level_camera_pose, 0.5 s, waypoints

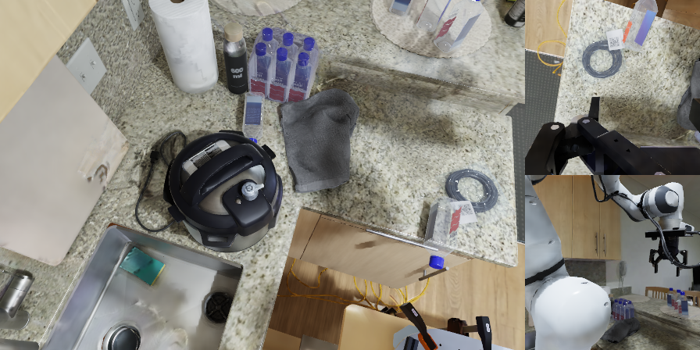R 582 397 276, -10 99 9, -99 -10 5, 82. Camera 1014, 1 89 45, 100 -1 0
R645599319490599509401490505082

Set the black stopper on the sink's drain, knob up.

R601610310495600507400495504074
